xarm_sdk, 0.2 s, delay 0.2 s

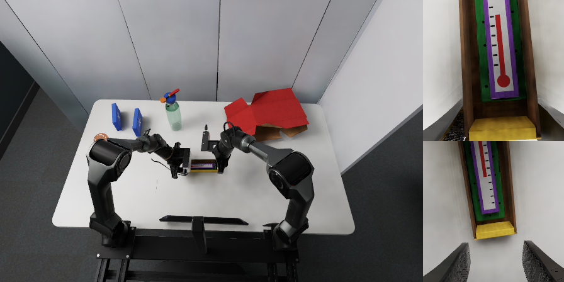R 287 -66 87, 10 17 -98, 99 -10 8, 45. L 288 82 15, 1 -44 -90, -100 -2 0, 53. Camera -158 -40 978, 51 1 -86, 2 -100 0
right.set_servo_cartesian([287.2, -66.0, 86.5, 175.3, -10.1, 84.8])
right.set_gripper_position(409)
left.set_servo_cartesian([287.9, 81.9, 14.9, -179.9, -26.3, -88.7])
left.set_gripper_position(480)

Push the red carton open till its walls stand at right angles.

right.set_servo_cartesian([292.8, -111.4, 88.2, 166.8, -12.1, 73.0])
right.set_gripper_position(404)
left.set_servo_cartesian([287.0, 113.8, 41.8, -180.0, -22.7, -76.3])
left.set_gripper_position(417)
